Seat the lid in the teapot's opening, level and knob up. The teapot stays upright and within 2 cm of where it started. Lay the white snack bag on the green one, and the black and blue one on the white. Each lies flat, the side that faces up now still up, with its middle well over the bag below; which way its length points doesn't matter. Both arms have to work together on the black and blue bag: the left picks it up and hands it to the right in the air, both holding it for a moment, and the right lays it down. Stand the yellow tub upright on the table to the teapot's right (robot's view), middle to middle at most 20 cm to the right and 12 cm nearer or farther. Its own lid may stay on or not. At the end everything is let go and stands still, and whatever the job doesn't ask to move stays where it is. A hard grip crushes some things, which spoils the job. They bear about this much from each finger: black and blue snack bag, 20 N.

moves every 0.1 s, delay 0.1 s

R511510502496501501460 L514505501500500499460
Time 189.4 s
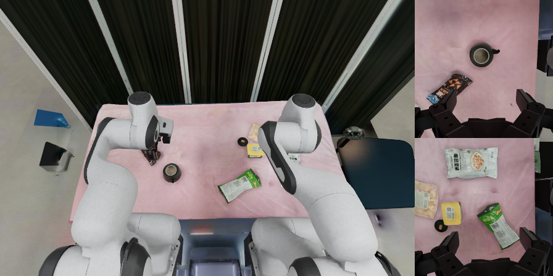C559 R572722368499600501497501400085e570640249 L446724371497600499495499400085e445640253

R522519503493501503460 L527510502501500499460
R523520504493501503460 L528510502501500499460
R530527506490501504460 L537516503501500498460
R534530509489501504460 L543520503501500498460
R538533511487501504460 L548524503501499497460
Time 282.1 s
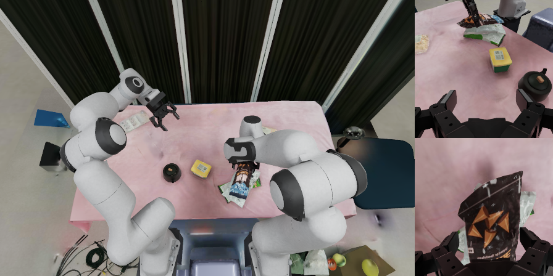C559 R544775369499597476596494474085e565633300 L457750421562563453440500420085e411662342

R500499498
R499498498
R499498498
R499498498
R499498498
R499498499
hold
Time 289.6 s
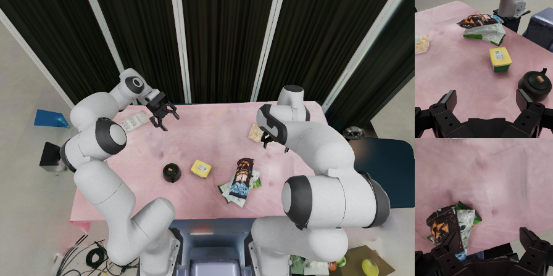C559 R579745382499597475596494474085e571632289 L457750421562563453440500420085e411662342

hold
hold
hold
hold
hold
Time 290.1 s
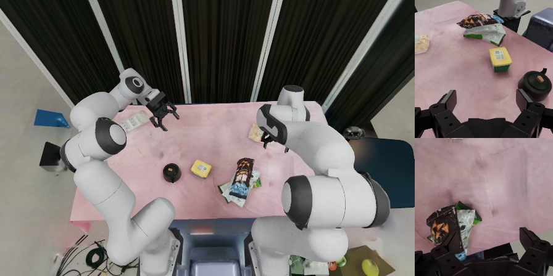C559 R579745382499597475596494474085e571632289 L457750421562563453440500420085e411662342

hold
hold
hold
hold
hold
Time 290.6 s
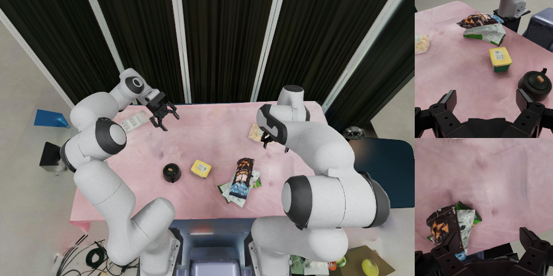C559 R579745382499597475596494474085e571632289 L457750421562563453440500420085e411662342

done
